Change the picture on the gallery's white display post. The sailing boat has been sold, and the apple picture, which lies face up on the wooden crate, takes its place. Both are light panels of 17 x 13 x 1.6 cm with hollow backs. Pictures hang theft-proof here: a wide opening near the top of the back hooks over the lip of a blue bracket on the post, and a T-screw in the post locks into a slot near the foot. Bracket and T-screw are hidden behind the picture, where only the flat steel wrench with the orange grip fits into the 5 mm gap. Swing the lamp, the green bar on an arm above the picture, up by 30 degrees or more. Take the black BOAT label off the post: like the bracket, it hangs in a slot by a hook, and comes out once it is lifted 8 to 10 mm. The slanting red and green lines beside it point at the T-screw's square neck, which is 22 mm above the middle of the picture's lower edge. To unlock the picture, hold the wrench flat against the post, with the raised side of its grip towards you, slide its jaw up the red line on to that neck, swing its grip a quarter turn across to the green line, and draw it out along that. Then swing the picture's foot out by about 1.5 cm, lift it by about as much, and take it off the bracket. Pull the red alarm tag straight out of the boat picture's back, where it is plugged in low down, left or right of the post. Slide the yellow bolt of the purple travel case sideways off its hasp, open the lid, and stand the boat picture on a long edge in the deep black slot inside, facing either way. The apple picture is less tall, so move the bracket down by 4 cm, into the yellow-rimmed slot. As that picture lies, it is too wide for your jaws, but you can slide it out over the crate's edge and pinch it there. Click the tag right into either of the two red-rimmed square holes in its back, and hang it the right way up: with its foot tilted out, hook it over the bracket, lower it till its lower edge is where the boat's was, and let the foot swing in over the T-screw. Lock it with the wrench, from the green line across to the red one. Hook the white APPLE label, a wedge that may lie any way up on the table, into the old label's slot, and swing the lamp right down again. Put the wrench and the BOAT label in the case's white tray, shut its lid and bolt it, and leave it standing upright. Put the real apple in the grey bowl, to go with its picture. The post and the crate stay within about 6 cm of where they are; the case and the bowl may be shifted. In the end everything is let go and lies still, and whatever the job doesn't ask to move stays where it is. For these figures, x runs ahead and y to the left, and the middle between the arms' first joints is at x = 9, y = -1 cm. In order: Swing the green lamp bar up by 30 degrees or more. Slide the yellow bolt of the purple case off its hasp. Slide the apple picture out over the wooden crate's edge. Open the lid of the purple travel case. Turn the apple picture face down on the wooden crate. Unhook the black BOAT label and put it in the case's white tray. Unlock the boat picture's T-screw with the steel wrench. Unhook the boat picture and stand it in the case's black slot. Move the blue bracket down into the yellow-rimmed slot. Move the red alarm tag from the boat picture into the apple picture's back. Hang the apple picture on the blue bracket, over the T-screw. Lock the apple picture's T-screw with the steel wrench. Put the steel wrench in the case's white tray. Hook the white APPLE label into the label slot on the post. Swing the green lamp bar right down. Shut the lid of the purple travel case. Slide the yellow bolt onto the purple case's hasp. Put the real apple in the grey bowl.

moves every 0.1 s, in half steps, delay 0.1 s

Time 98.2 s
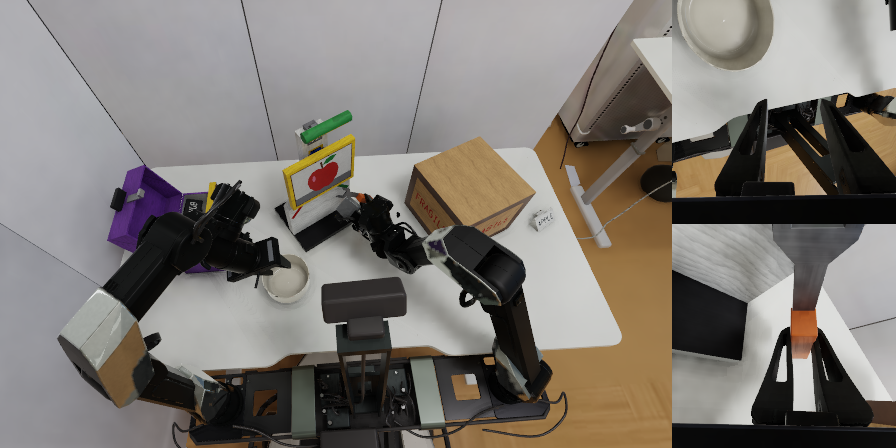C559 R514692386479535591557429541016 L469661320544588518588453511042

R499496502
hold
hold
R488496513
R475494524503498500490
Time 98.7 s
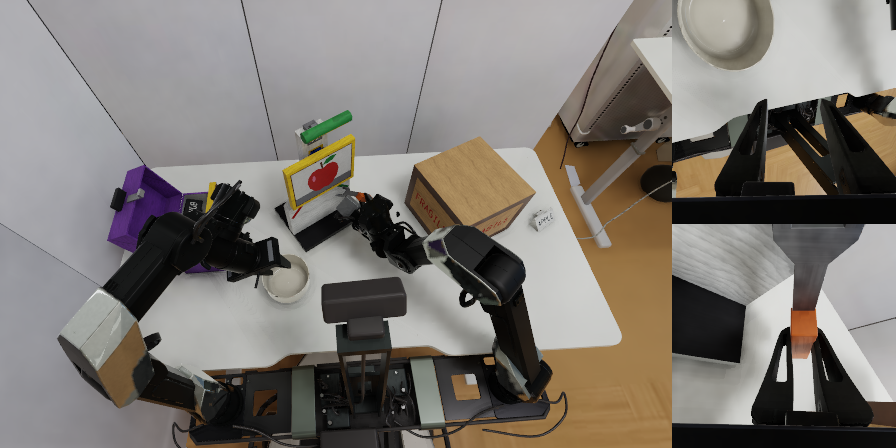C559 R513691387479535591558429540016 L469661320544588518588453511042

R474496526
R479502522
R481494509
R481484496502498501490
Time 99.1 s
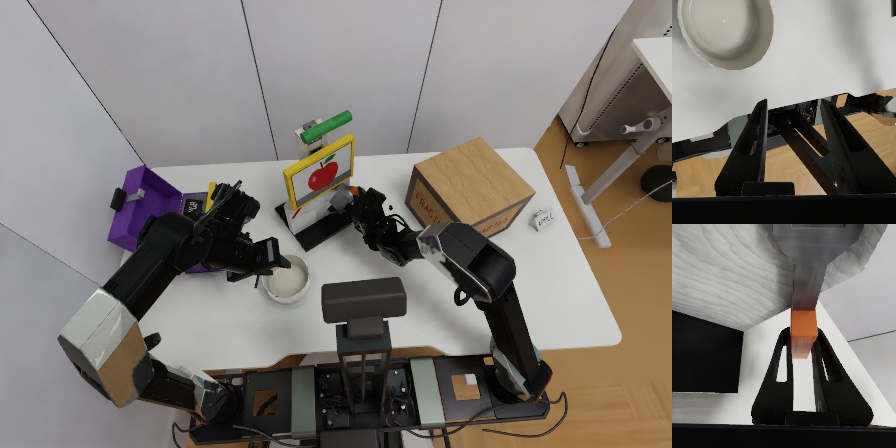C559 R510690391479534592558429540016 L469661320544588518588453511042

R477476488
R473472483
R471468482
R474466481
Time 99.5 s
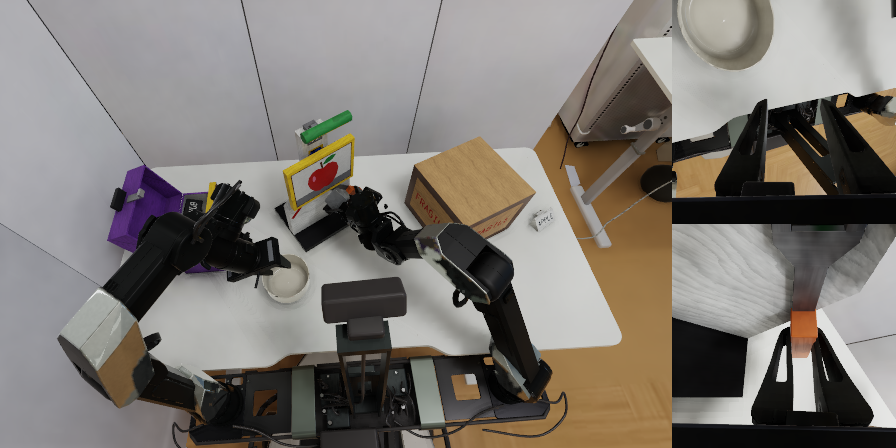C559 R506687389479534592558428539016 L469661320544588518588453511042

R476468483
R476468483
R477470484
R479472485
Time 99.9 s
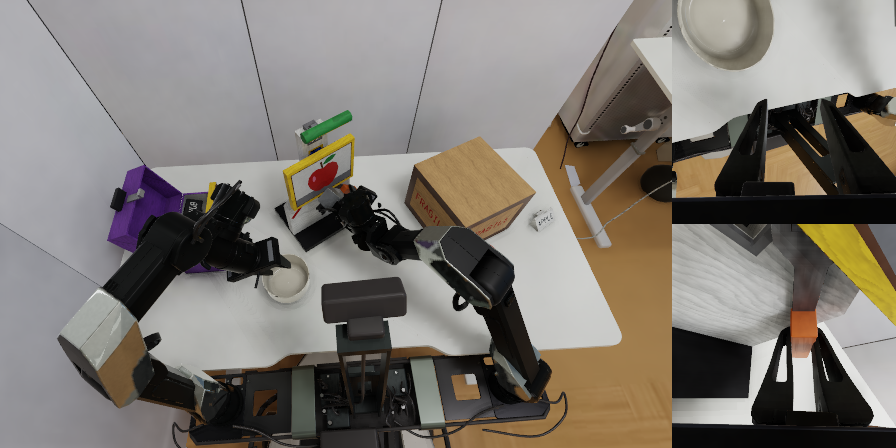C559 R503683387479534592558428539016 L469661320544588518588453511042

R482476484
R483476486502496504490
R479478485502496504490
R480478486
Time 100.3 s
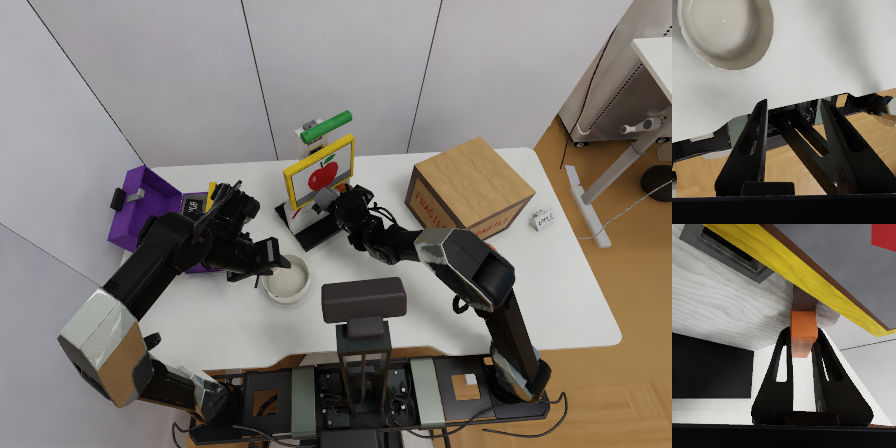C559 R501680385478533592558429539016 L469661320544588518588453511042

R487484488
R493490493
R487502488491496513490
R477512484480496528490
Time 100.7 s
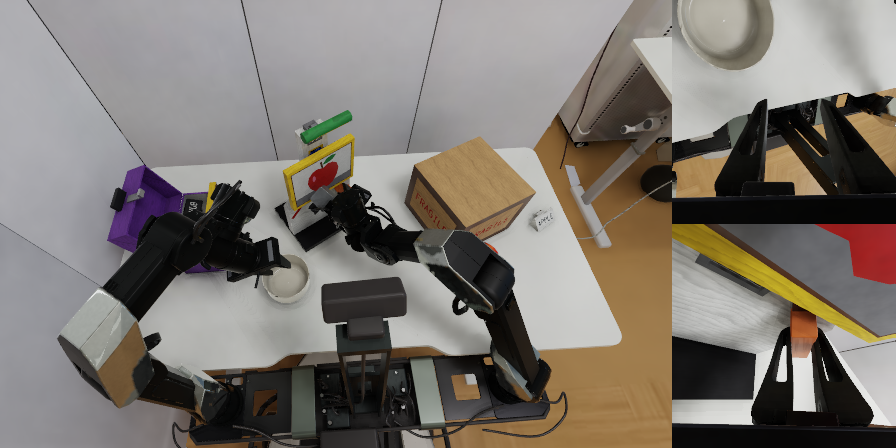C559 R499679384477534591561432541016 L469661320544588518588453511042

R476514483477496533490
R476514485477496533490
R477512484477498533490
R476510483477498533490
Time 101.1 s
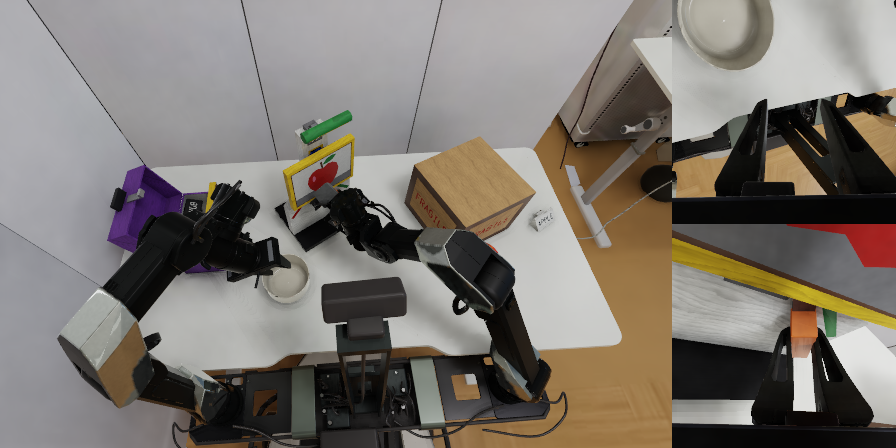C559 R495683381467543584574457551016 L469661320544588518588453511042

R476508483478498531490
R476506483480500532490
R474504481478500534490
R474504481478498534490
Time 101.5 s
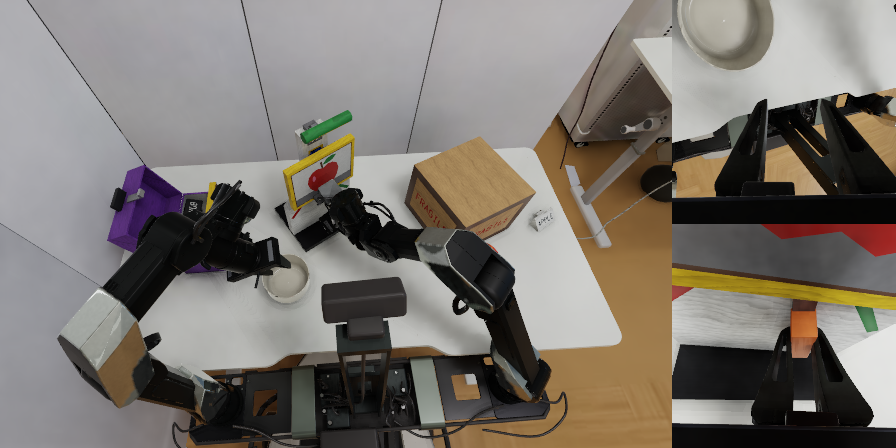C559 R490685378456547577582484556016 L469661320544588518588453511042

R474500481477498533490
R474494481478498534490
R475492480478498534490
R475490480478498534490
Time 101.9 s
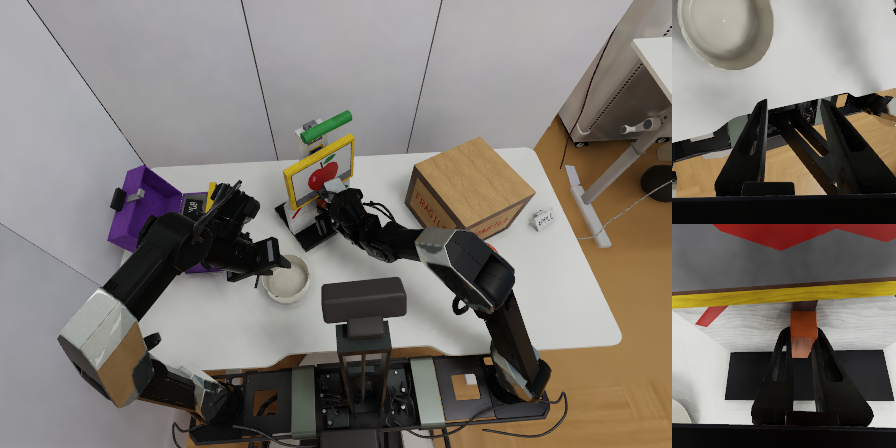C559 R485685374445547569582514556016 L469661320544588518588453511042

R475486480478498534490
R476484483478498534490
R477482481478498534490
R478482482480498532490
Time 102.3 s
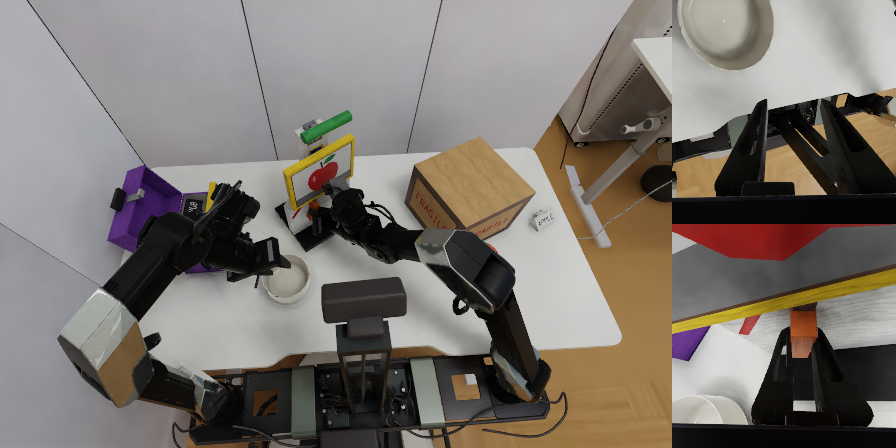C559 R480684371434544561575542551016 L469661320544588518588453511042

R480480483480500532490
R480478483478500534490
R483480486482498529490
R488484489487498522490
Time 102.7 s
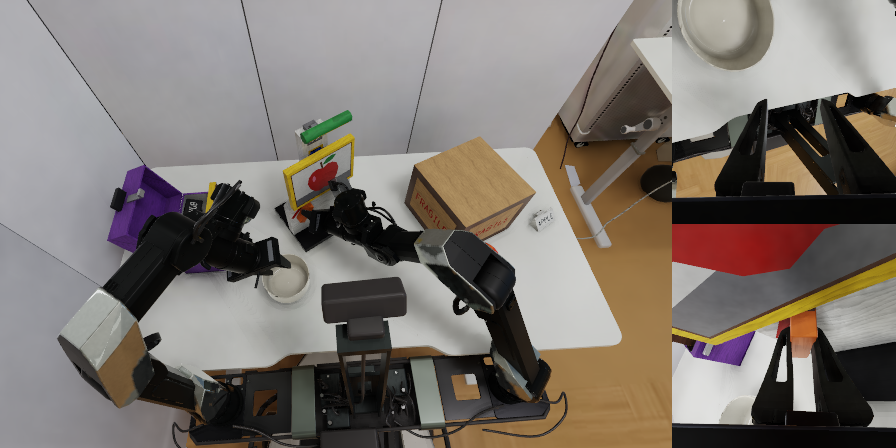C559 R476681368425537555563565543016 L469661320544588518588453511042

R491488491490500517490
R490488490490500517490
R487488488486498520490
R491492491491498513490
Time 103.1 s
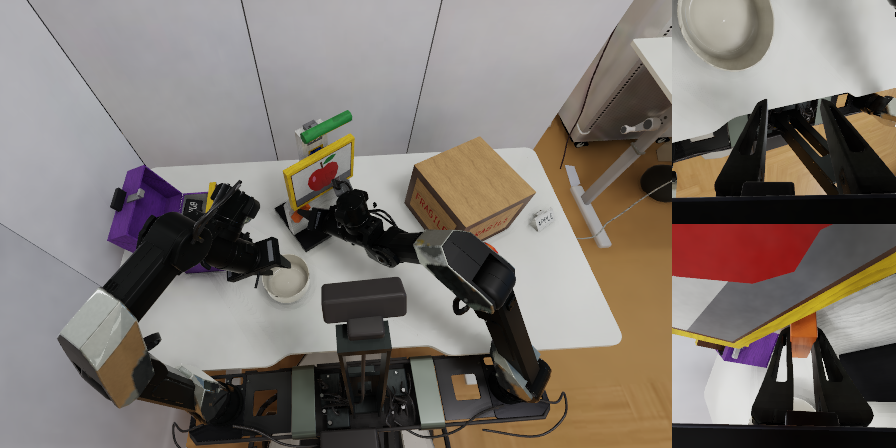C559 R474678366420532552554576537016 L469661320544588518588453511042

R496498495
R498498496
R498498496
R498498496
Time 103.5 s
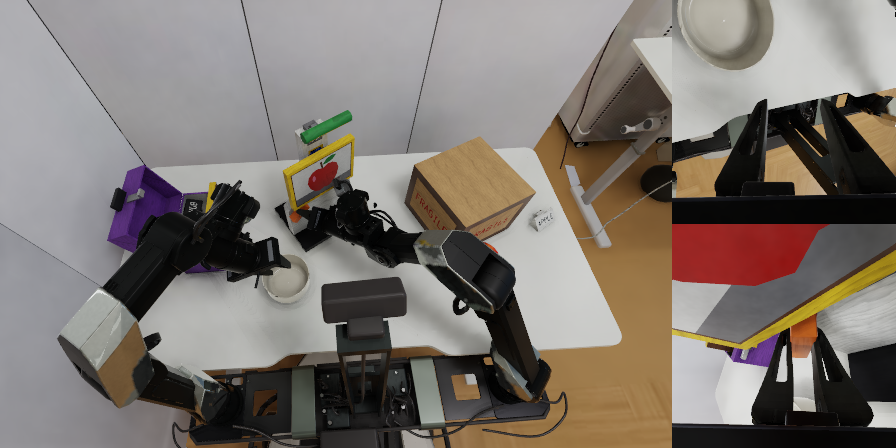C559 R474678366420531551553577536016 L469661320544588518588453511042

R498498496
hold
hold
R503506500507500490490
R505512503515500479490
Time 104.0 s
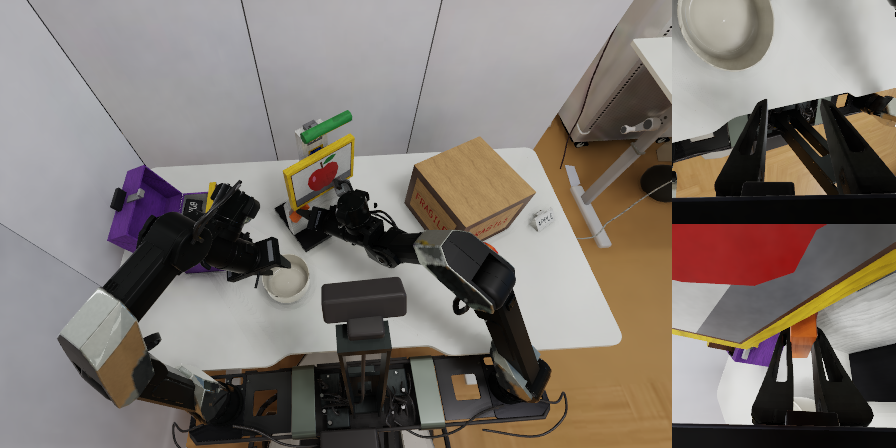C559 R474678366420531551553576537016 L469661320544588518588453511042

R498520496512500484490
R487520491505500493490
R480524486
R477528481
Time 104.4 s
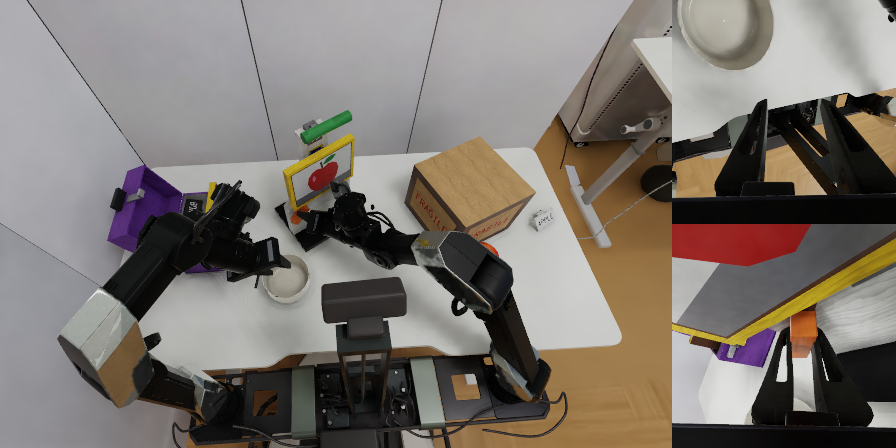C559 R473681366422534553558571540016 L469661320544588518588453511042

R473536479
R470544476
R467550477
R466550476502500497490
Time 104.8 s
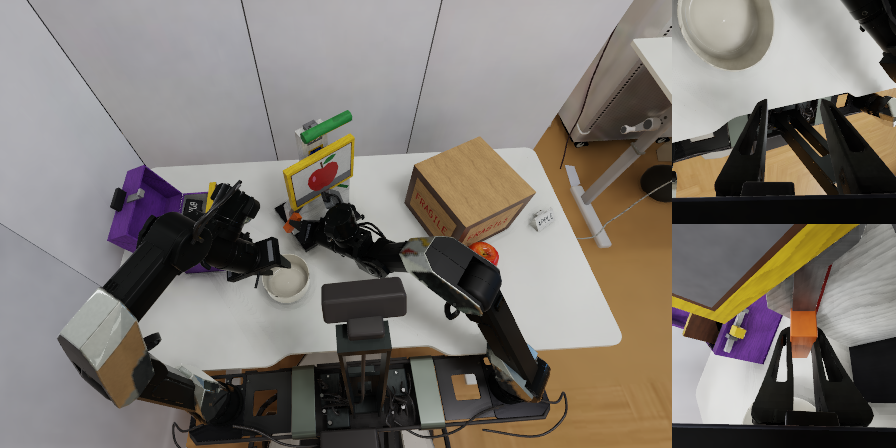C559 R468686362422533553557571540016 L469661320544588518588453511042

R480540466
R496532458504502498490
R530510448488504496490
R556484439473504496490
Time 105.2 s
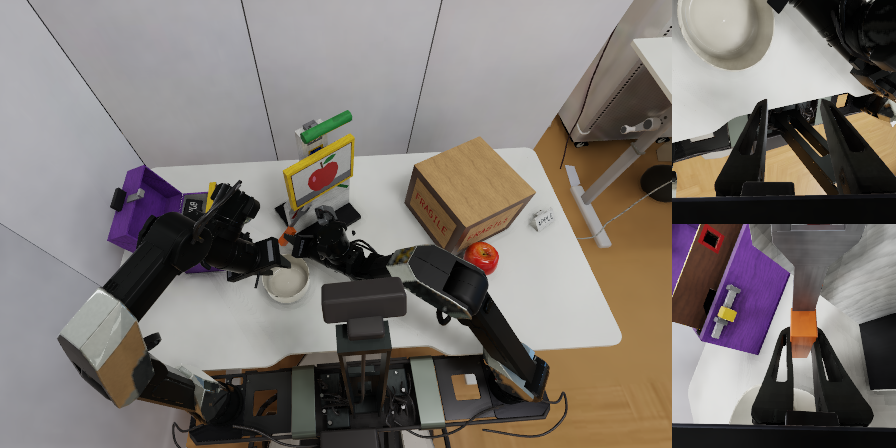C559 R467694355423535553558572537016 L469661320544588518588453511042

R574458447458510497490
R579448455446514500490
R565462468442518498490
R556480481442522495490
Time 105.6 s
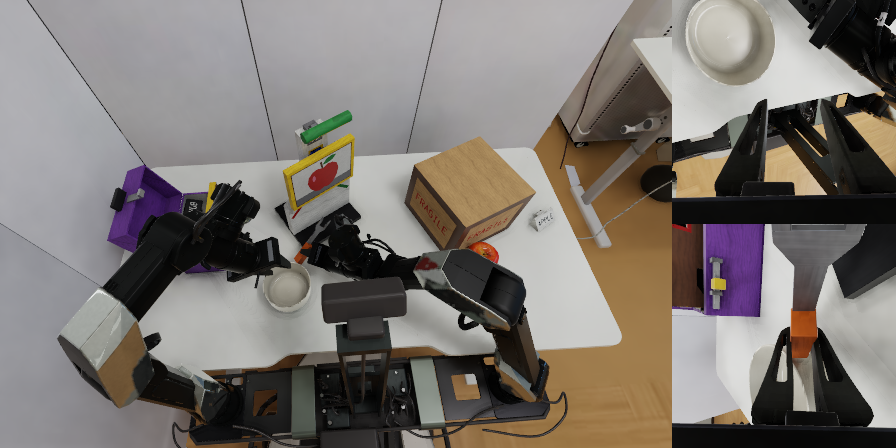C559 R480691344428556541562579501016 L469661320544588518588453511042

R538500488443524494490
R534514490443526491490
R527522493442526488490
R526526494442528488490
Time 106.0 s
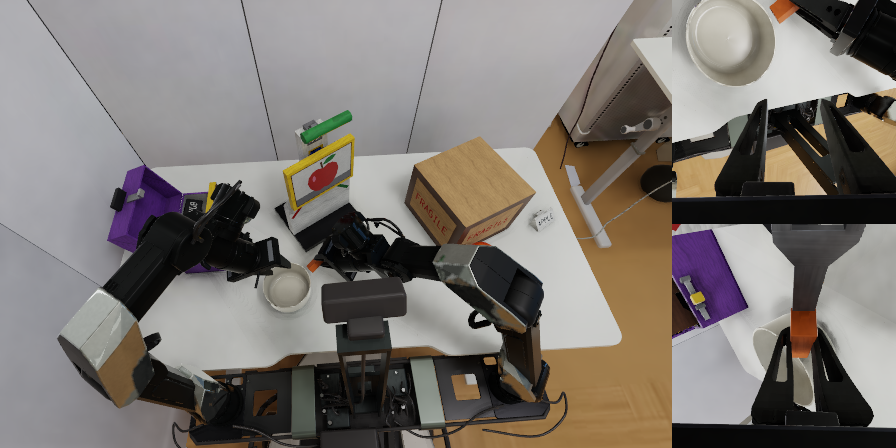C559 R486693339436573523560567457016 L469661320544588518588453511042

R527526493444532485490
R531526490444532482490
R531518488447534482490
R534514487448536480490
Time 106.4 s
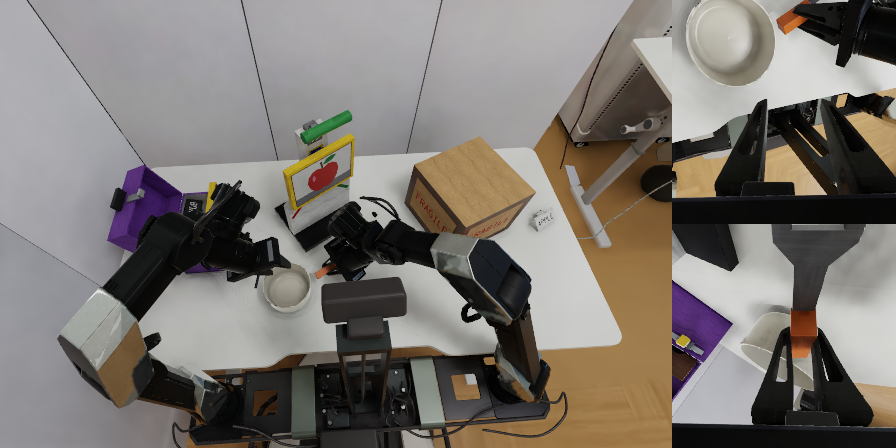C559 R491697335446584504550535421016 L469661320544588518588453511042

R536516481449536478490
R536518481449538478490
R527536490467524484490
R516554499487510491490
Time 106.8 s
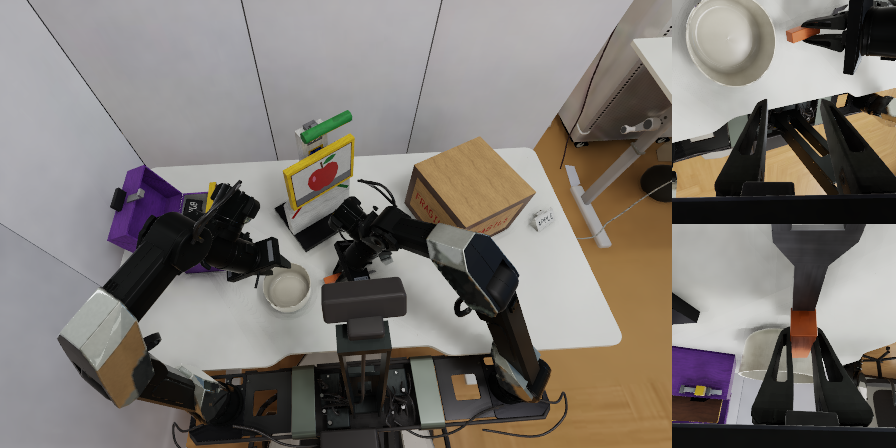C559 R496700331455588487532502405016 L469661320544588518588453511042

R512550501496502495490
R510536500497500493490
R508518503
R505508503
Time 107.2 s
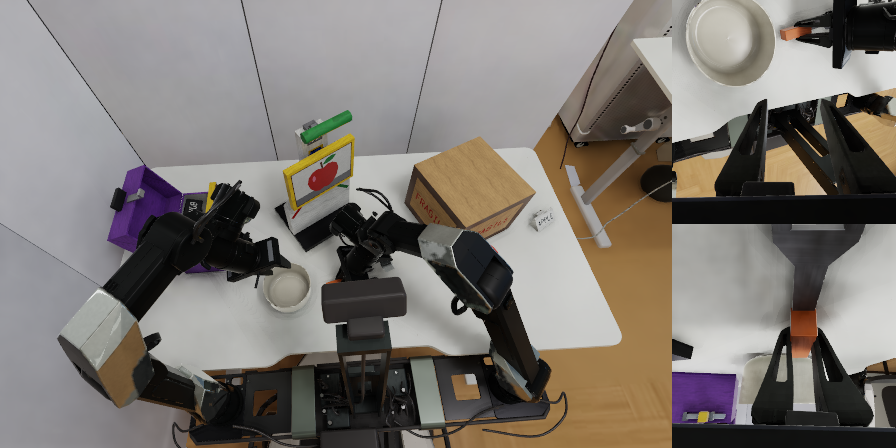C559 R497706330456589485530499405016 L469661320544588518588453511042

R505508503
R505506503
R506508502
R506508502
R505506503
R505506503
R505506503
R504506501
R504504501
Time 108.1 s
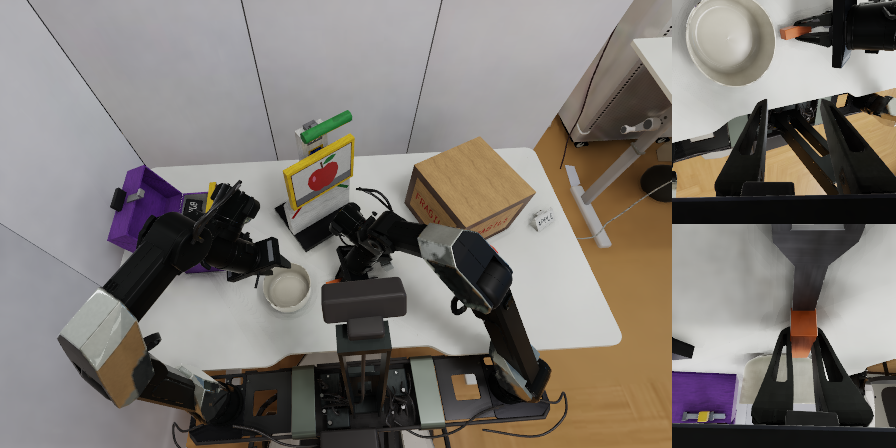C559 R497706331456589485531499405016 L469661320544588518588453511042

R504504501
R504504501
R504504501
R504504501500500500525
R504504501500500500525
R498500499499500502520
R495496497
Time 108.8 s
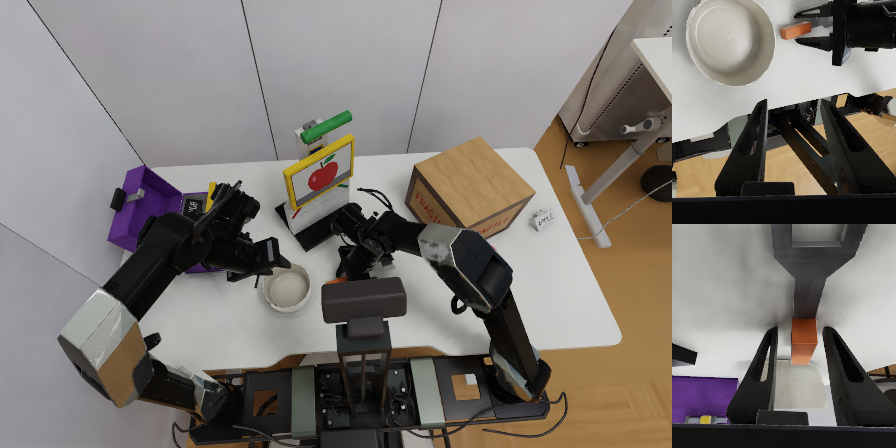C559 R498707331457589486530499405039 L469661320544588518588453511042

R495496497
R495496497
R495496497
R495496497
R497496498
R497496498 L517520507506526509500
R497496498 L535542513513550517500
R510466503 L547554517513560519500
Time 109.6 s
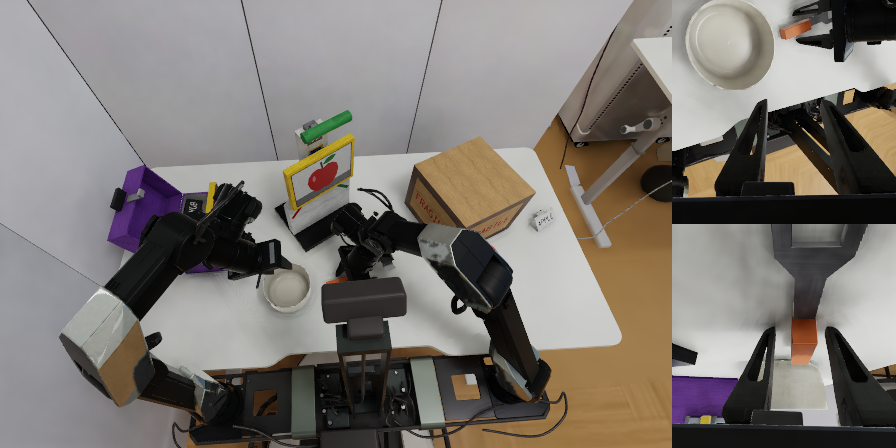C559 R498707331457589486530499405040 L472663322543589516590458492042

R525436506 L548558515512562521500
R554418507513492499540 L547552517515562520500
R576412510524486497540 L549550518516560519500
R603412497533478494533 L550550519517560517500
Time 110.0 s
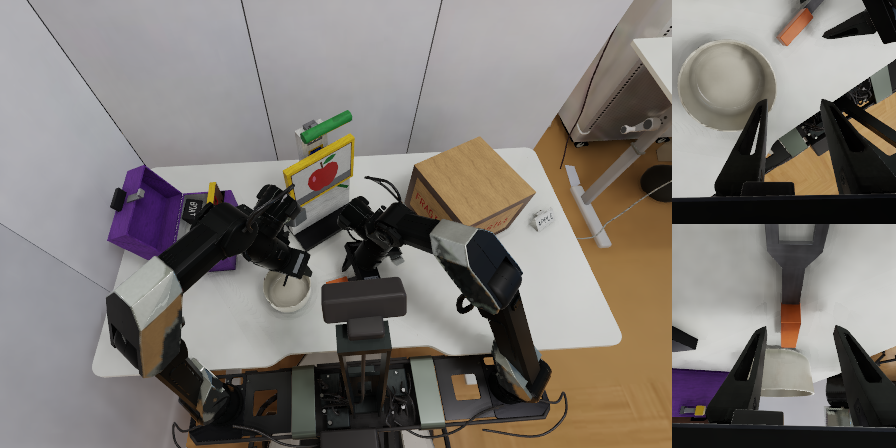C559 R507698331462592488537503407072 L481674325535593508582474449042

R617416488539474493514 L550550516516562519500
R628418483542472493500 L548552515515562520500
R629418484542470493500 L549552518514560518500
R634428495545470493500 L547552517514558518500
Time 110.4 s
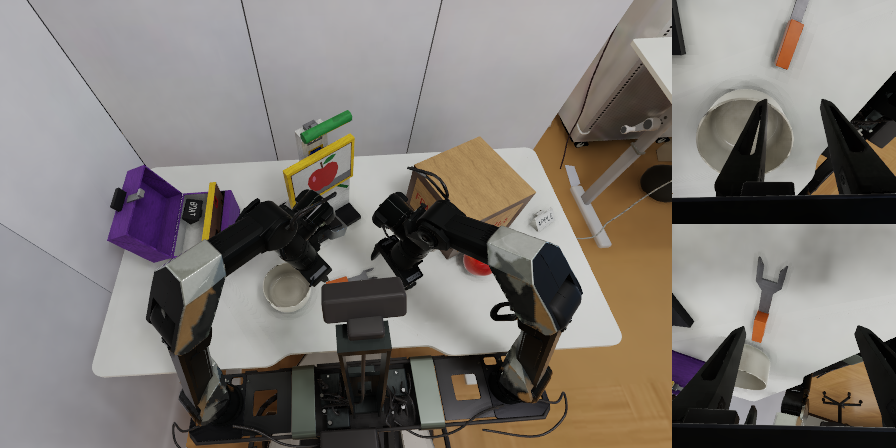C559 R529687328472596504559521422086 L490683328526596506553491416042

R635438503547470492500 L546552515514556518500
R640456514549472490500 L533546509507534510500
R640466521550472492500 L519538504502512504500
R643476526549474493500 L504522501
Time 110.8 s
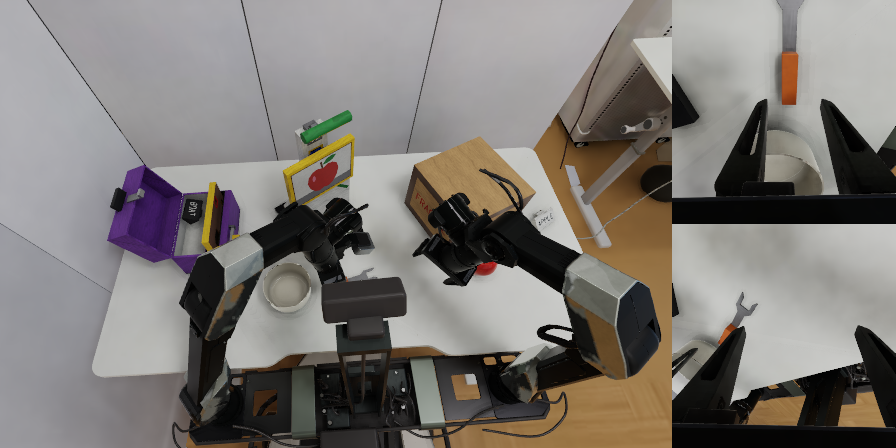C559 R554681331476594526580534450086 L496692330520598506531500405042

R645478527549476493500 L500508500
R648480527549478490500
R652482528550480489500
R654488532550482489500
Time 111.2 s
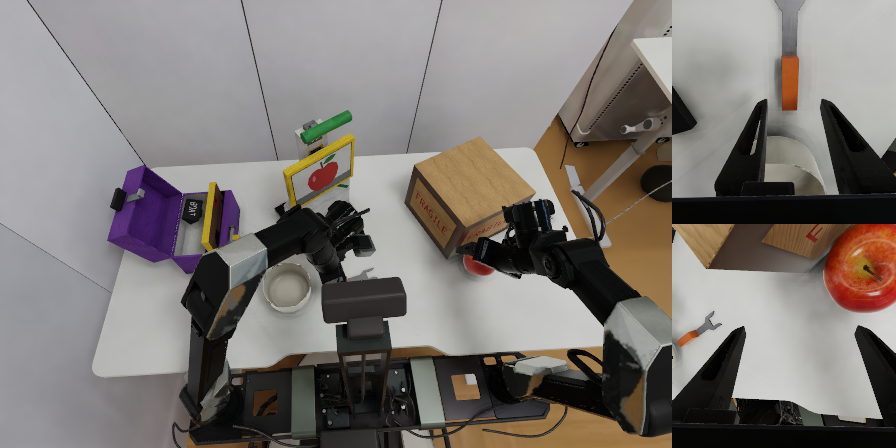C559 R577678336472584546591538486086 L496693330520598506530500405042

R665494534551480487500
R675502541553478484500
R686512549554476482500
R687532558552476486500
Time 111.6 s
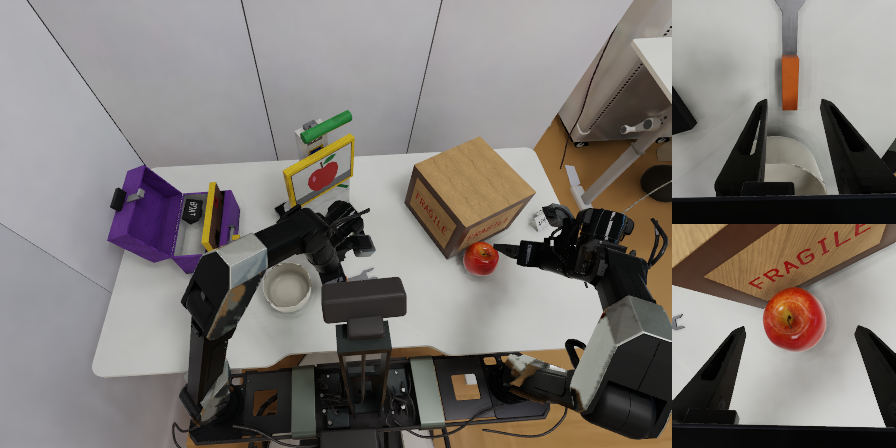C559 R599677343466569564594529518086 L496693330519598506530500405042

R684548563545478488500
R665566561533486494500
R637570563528482495500
R623572566528478495500
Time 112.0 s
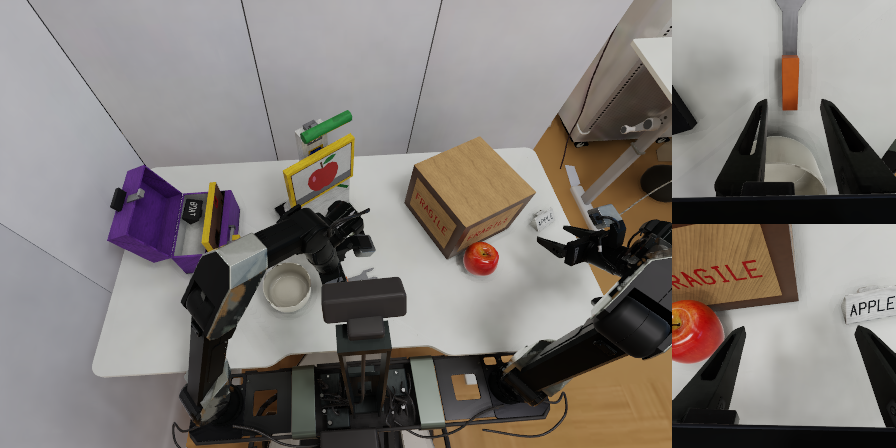C559 R627684355458551575590508544086 L496693330519598506530500405042

R619572568530476497500
R572564551514488500500
R527554539501498506500
R499522519
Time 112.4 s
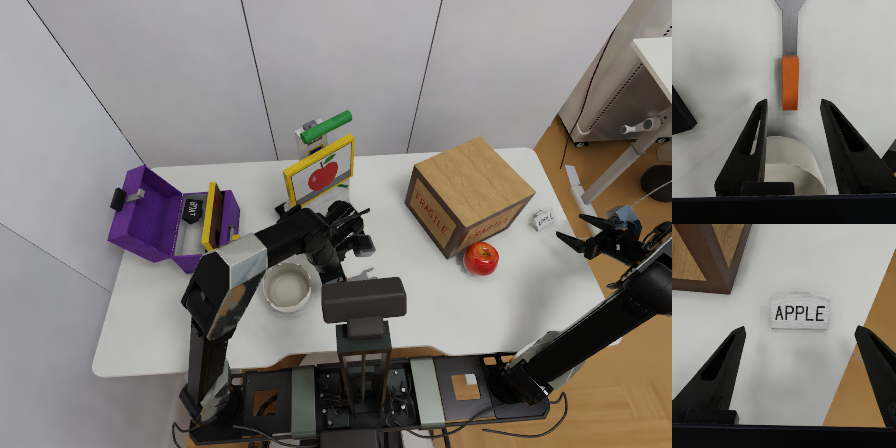C559 R641694365452542577585500553086 L496693330519598506530500405042

R494502508
hold
R502496501
R502496501
R502496501
R502496501
R502496501
hold
R493516513 L502524504
R487534525 L505548506
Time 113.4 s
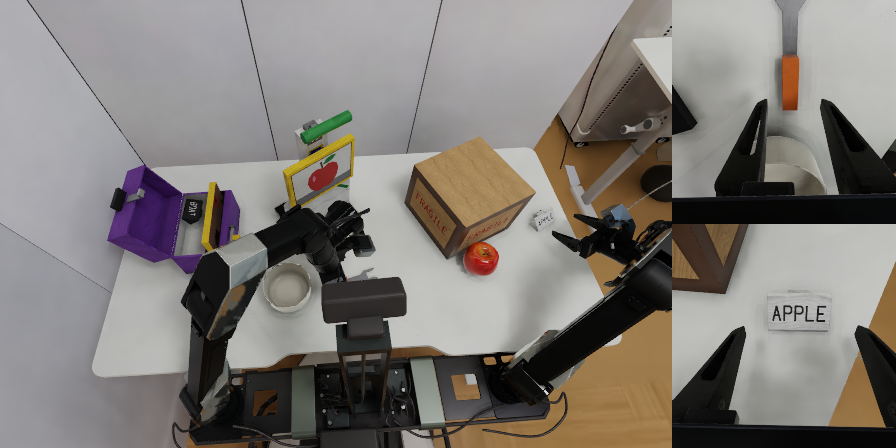C559 R641695367452542577585499553086 L497694331520598507530501405042

R476548530497500500500 L506558502
R473552530 L508556499
R472542529 L507538497
R472534529 L504526498
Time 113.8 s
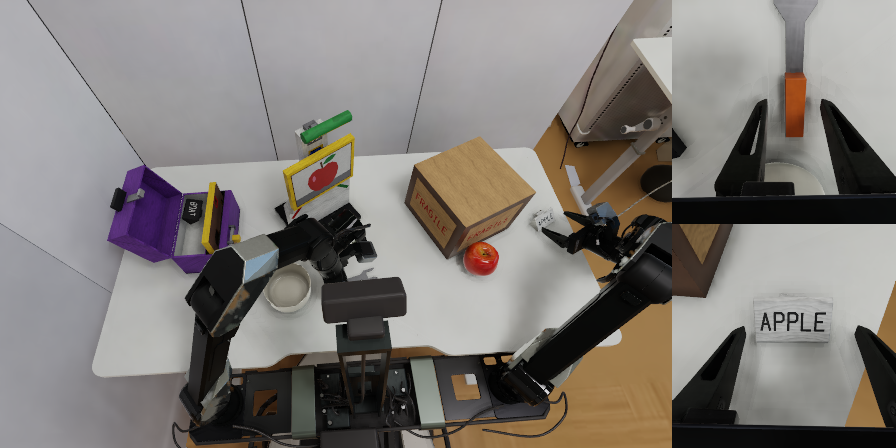C559 R637702373452542577585499553086 L498704331520598507530500405042

R477524523 L501512498
R482518514 L501504498
R491512506
R496508502
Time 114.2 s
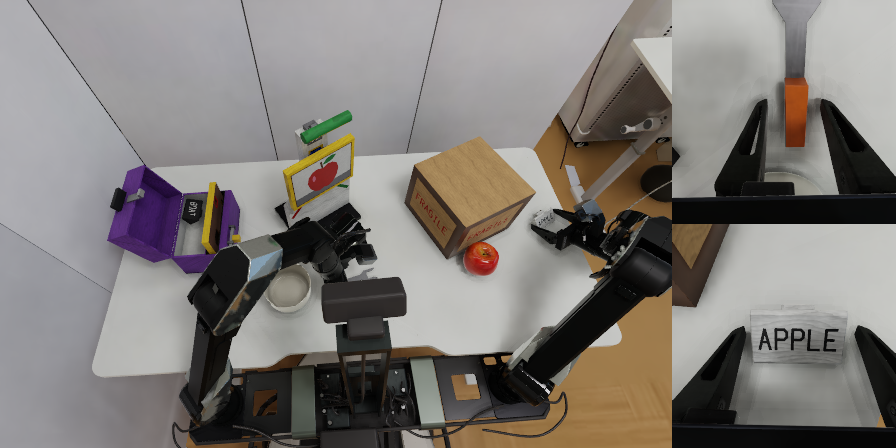C559 R634705377452542577584499554086 L498705331520598507530500405042

R498506499 L501502498498500499460
R498504499 L501502498498500499460
R498504499 L500500500500500500472
R498504499 L500500500500500500486
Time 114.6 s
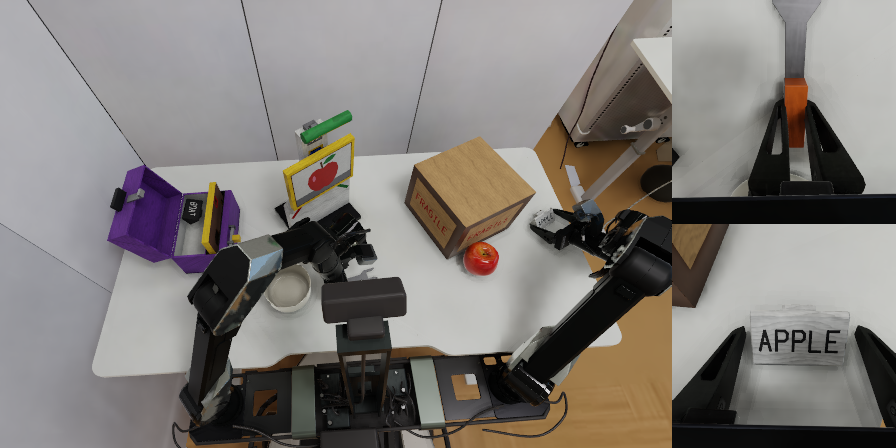C559 R634705377452542577584499554086 L498705331520598507530500405016

L500500500500500500486
L500500500500500500486
R500502500500500500460
R500502500500500500460
R500500500500500500460
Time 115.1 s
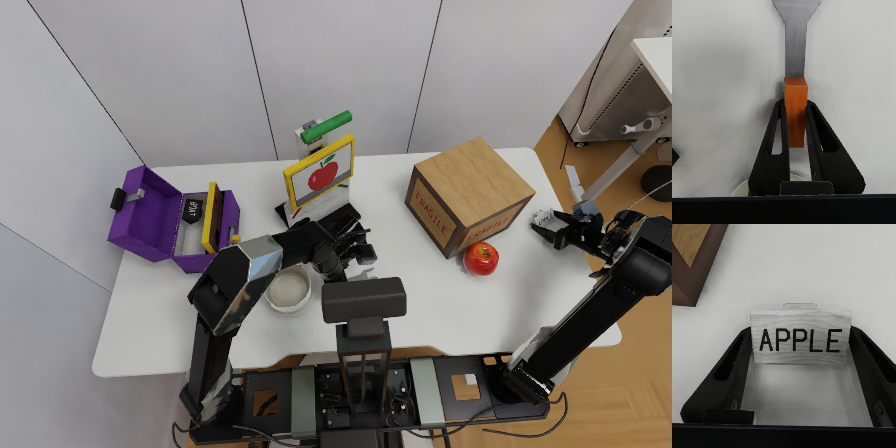C559 R634706377452542577584500554066 L498705331520598507530500405016

R500500500500500500460
R500500500500500500460
R500500500500500500460
hold
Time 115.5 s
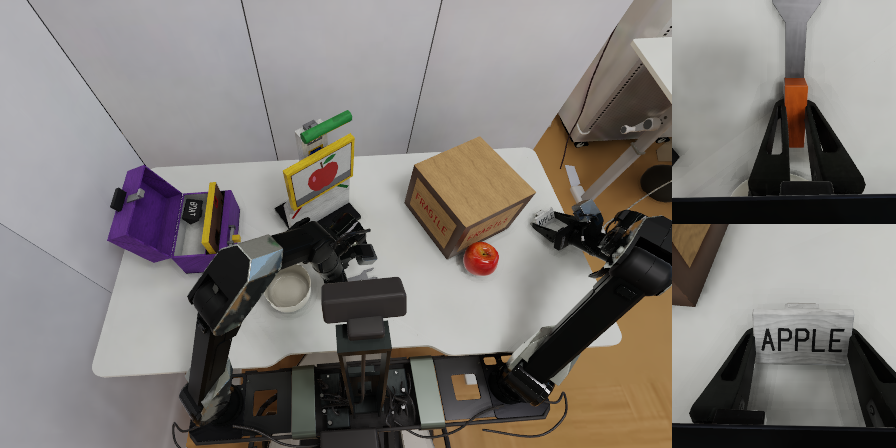C559 R634706377452542577584500554066 L498705331520598507530500405016

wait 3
L499466502501498498490
L498434503503498495490
R500466497 L486398512521494478490
R502432494 L473376520537488462490
R480412469 L451368510546484452490
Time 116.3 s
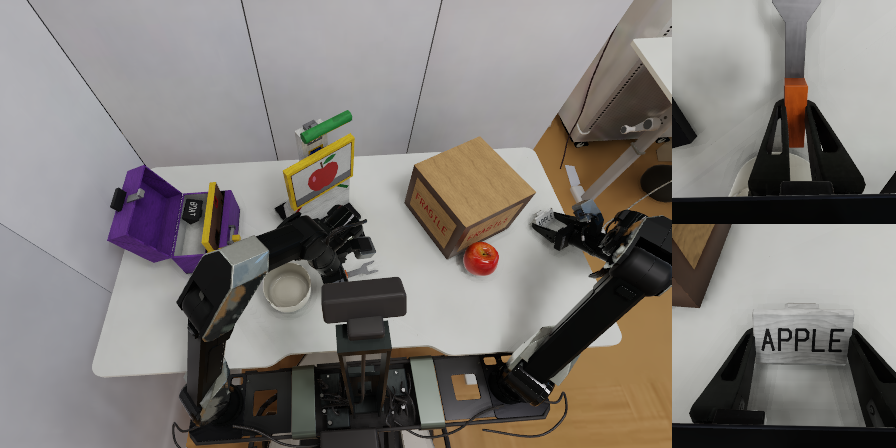C559 R633703376450543575584505553066 L497690333530594517533507406016

R461404445509500494490 L438374500550482450490
R440412415507500497490 L425384481550482450490
R433418405505500496490 L419390472552482451490
R429420400506502495490 L408406464554480452490
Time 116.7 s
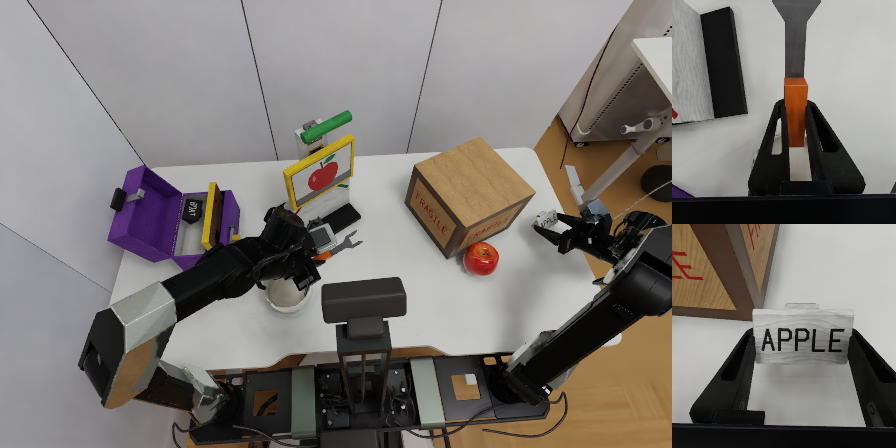C559 R623690363450543575584503554066 L485667331555567550549523416016

R428418402506502495490 L397416461554476452490
R425420402506500495490 L380442476541464460490
R424422404507500493490 L370456496532452466490
R413428416506502495490 L365478524517442476490
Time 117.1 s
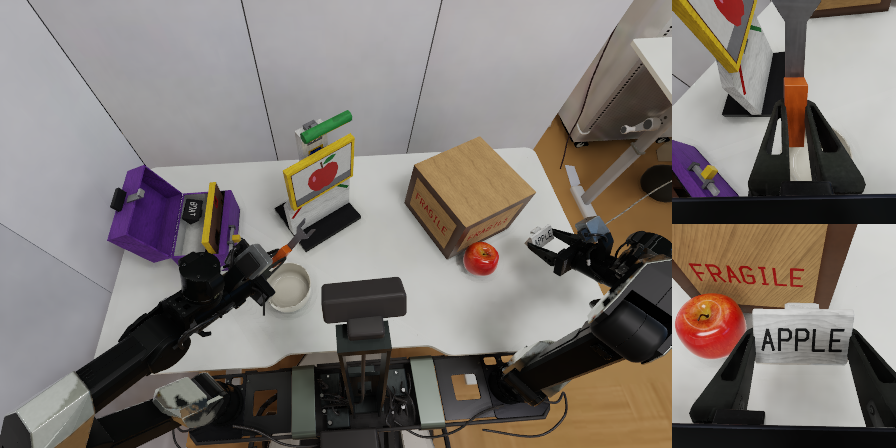C559 R609678345449543575583503555066 L464654327554532578573528438016

R400432426505502493490 L365494541504438483490
R384438446507498493490 L363504547494436488490
R371442464510494490490 L362506542488436489490
R358446482515490486490 L370512547473440493490
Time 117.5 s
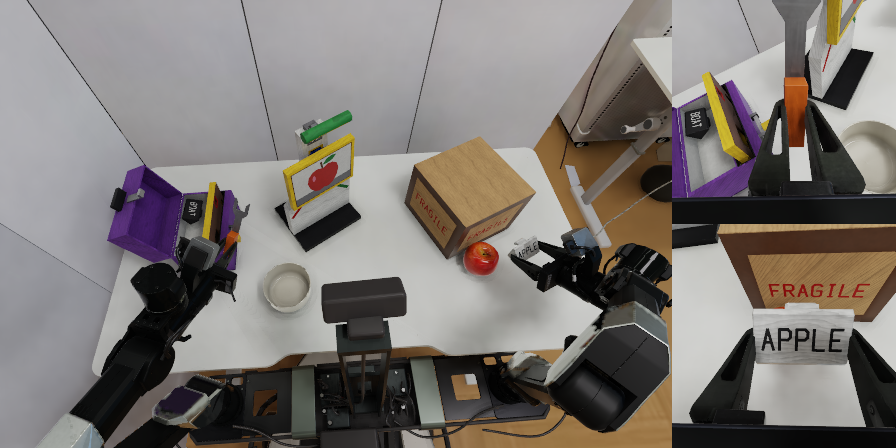C559 R591669336453545576587507550066 L438655335521531593594519473016

R346446488517484490490 L379516556459446493490
R334450492515484496490 L402520568445460495490
R316448496512484501490 L420524568436470493490
R294452506511484505490 L440530560433478491490
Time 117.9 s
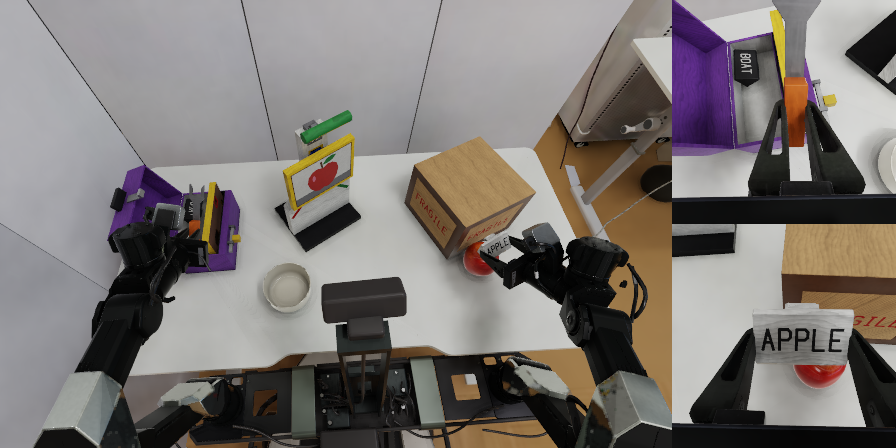C559 R575665337455546577586499551066 L420660345498563578599509495016

R273454512510484507490 L450536550433484491490
R255468527509484509490 L457546533434486490490
R240482538509484509490 L459552523435486488490
R234508549504484508490 L473546513460492494490
